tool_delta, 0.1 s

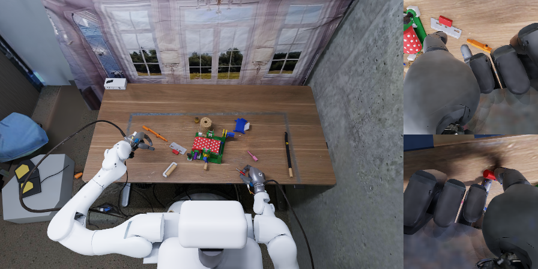R 249 1326 478, -39 87 31, -62 0 -78, 8, tips -59 -152 229, -57 -165 228, -26 -135 139, -12 -144 129, 5 -151 122. L -254 1154 558, 41 90 -18, -44 36 82, 28, tips -69 149 218, -68 186 218, -32 147 125, -13 153 117, 9 153 118. Camera 1335, 1 88 48, 100 -1 0

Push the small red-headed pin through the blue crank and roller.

R498501496500500500492r500500500 L500500500500500500502t500501500i500500500m500500500
